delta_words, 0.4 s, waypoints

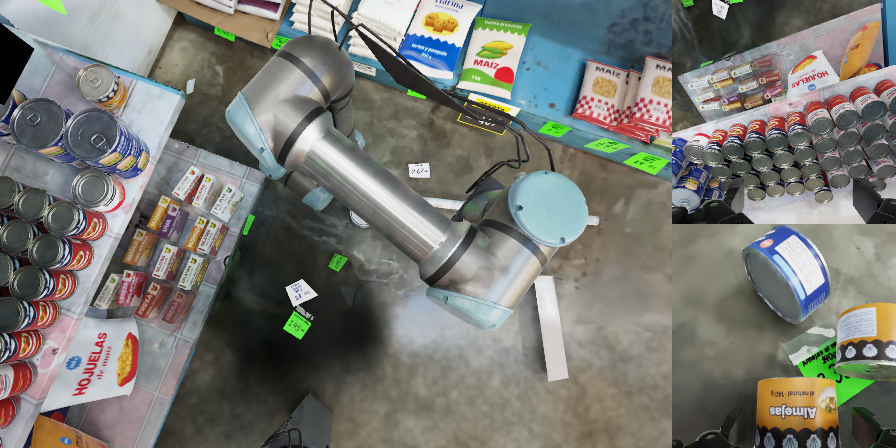R -77 1301 395, 26 94 22, 64 0 -77, 87. L -406 423 -144, -37 88 30, -64 0 -77, 88. Camera 1340, 0 99 17, 100 0 0

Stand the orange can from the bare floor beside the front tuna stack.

R right 3 down 13 away 3 tipaway 0 L open 1
